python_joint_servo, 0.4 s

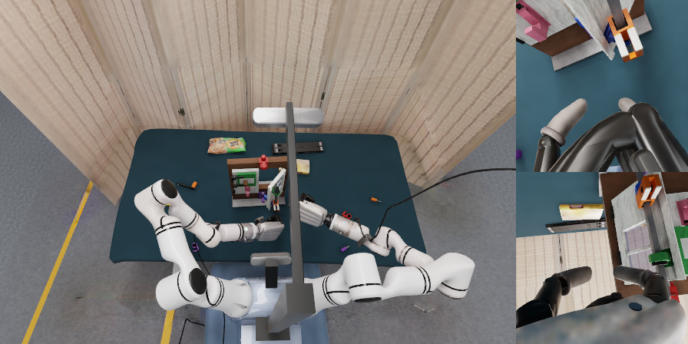R joints 3 -67 48 -117 23 -35 142, 334 -128 264, 86 10 -50, -4 99 13, 25, tips 14 95 118, 4 121 150, -8 78 94, -25 82 77, -43 76 77. L joints -77 -70 -1 -126 -127 -37 300, 296 -1 160, 54 14 -83, -23 -92 -31, 33, tips 20 94 119, 44 122 142, 34 75 79, 51 74 70, 61 80 51. Camera -129 49 1255, 51 -2 -86, -2 -100 0
right.servo_j([0.044, -1.178, 0.838, -2.047, 0.395, -0.609, 2.479])
right.gripper.move(0.025)
right.move_thumb(0.014, 0.095, 0.118)
right.move_index(0.004, 0.121, 0.150)
right.move_middle(-0.008, 0.078, 0.094)
right.move_ring(-0.025, 0.082, 0.077)
right.move_little(-0.043, 0.076, 0.077)
left.servo_j([-1.350, -1.224, -0.015, -2.195, -2.217, -0.643, 5.233])
left.gripper.move(0.033)
left.move_thumb(0.020, 0.094, 0.119)
left.move_index(0.044, 0.122, 0.142)
left.move_middle(0.034, 0.075, 0.079)
left.move_ring(0.051, 0.074, 0.070)
left.move_little(0.061, 0.080, 0.051)

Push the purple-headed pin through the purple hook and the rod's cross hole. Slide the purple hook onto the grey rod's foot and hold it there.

right.servo_j([-0.202, -1.332, 0.762, -2.029, 0.349, -0.604, 2.324])
right.gripper.move(0.032)
right.move_thumb(0.014, 0.095, 0.117)
right.move_index(0.004, 0.120, 0.150)
left.servo_j([-1.394, -1.122, -0.004, -2.160, -2.078, -0.404, 5.135])
left.gripper.move(0.038)
left.move_thumb(0.019, 0.094, 0.118)
left.move_index(0.044, 0.121, 0.142)
